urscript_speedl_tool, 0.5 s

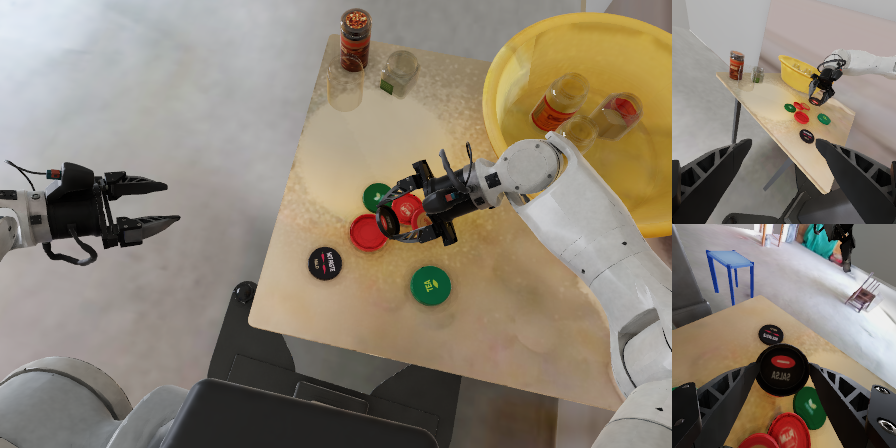R 101 755 273, -77 63 -13, -37 -27 89, 59. L -277 675 271, 86 43 28, 45 -36 -82, 78. Camera 860, 0 94 33, 100 0 0

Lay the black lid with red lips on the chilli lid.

speedl(in_tool([0.134, 0.006, -0.010, -0.80, 0.87, 0.46]), a=5) # right
rq_move(107) # right
speedl(in_tool([0.051, 0.119, 0.246, -0.68, 0.08, -0.19]), a=5) # left
rq_move(17) # left
